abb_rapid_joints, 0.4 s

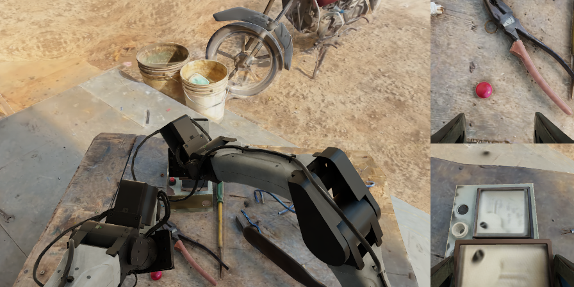R joints 41 128 102 -23 27 31, 487 85 122, 74 4 -67, 1 -100 -4, 77. L joints -14 60 39 -42 0 -17, 240 170 116, 45 -11 -89, 1 -99 13, 53. Camera -117 72 737, 73 -5 -68, -6 -100 0
T_ROB_R: MoveAbsJ [40.6,127.6,101.7,-23.0,26.7,30.5], vmax, fine, tool0;
T_ROB_R: g_MoveTo 76.9;
T_ROB_L: MoveAbsJ [-14.2,59.5,38.8,-42.0,-0.1,-16.5], vmax, fine, tool0;
T_ROB_L: g_MoveTo 52.6;

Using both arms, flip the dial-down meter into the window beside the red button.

T_ROB_R: g_MoveTo 36.2;
T_ROB_L: MoveAbsJ [-15.9,63.5,34.9,-37.3,-5.9,-14.6], vmax, fine, tool0;
T_ROB_L: g_MoveTo 50.7;
